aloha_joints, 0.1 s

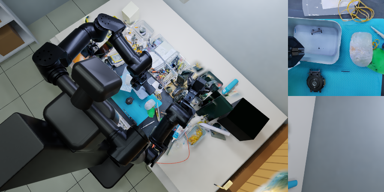R joints 0 -10 -1 -118 -9 42 4, 563 -240 242, 95 12 -28, 13 -99 1, 107. L joints -77 17 -109 -104 72 73 -6, 290 37 71, -12 1 -99, -99 4 12, 2. Camera 32 -283 1234, 21 20 -96, 70 -72 0
[-1.345, 0.289, -1.896, -1.809, 1.248, 1.271, -0.112, 0.02, -0.004, -0.173, -0.013, -2.058, -0.161, 0.741, 0.064, 1.00]

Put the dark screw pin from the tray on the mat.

[-1.248, 0.230, -1.801, -1.780, 1.385, 1.362, 0.104, 0.00, -0.004, -0.173, -0.013, -2.058, -0.161, 0.741, 0.064, 1.00]
